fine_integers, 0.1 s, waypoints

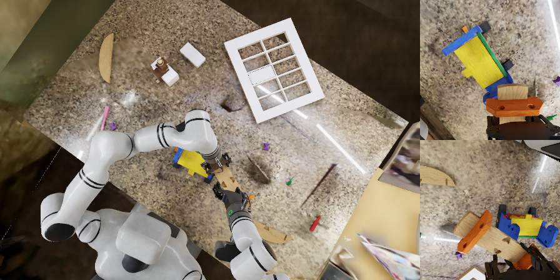R 279 -130 258, 30 28 -91, -22 95 22, 61. L 323 -80 196, -15 -29 -95, 87 -50 2, 50. Camera 292 -54 1163, 10 5 -99, 48 -88 1
27877,-12963,25814,-2657,27722,3655,6107,32305,-7993,19570,25419,14665,-4127,4994

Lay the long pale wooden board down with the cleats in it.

25450,-12699,25414,-6762,27561,2587,6200,30755,-7247,20170,26855,12887,-3920,738
